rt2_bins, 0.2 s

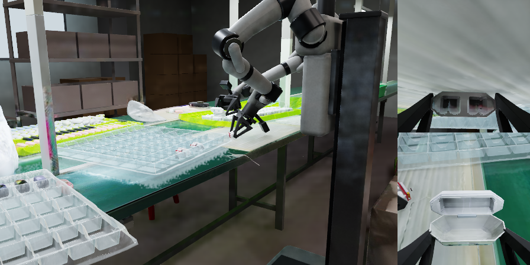R 418 12 76, 0 88 -47, 100 1 0, 63. L 284 113 15, 41 40 -82, -71 70 -2, 60. Camera -451 1287 304, 60 -77 -20, -79 -61 -1

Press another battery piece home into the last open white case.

0 128 128 128 128 128 128 192 128 128 128 128 128 128 202
